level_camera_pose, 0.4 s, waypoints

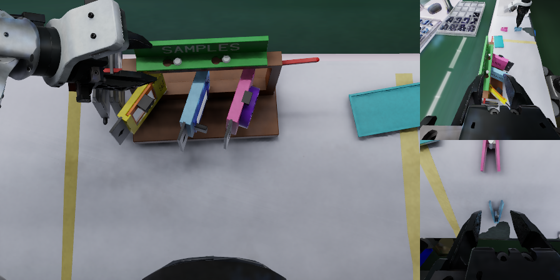R 388 798 116, -1 100 1, 100 1 2, 49. L -74 644 232, 78 61 13, 15 1 -99, 34. Camera 847, -1 98 22, 100 1 0
R597699279499600501600501502049 L481661308578561513515501401034

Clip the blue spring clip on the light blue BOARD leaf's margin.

R598699279499600500600501502048
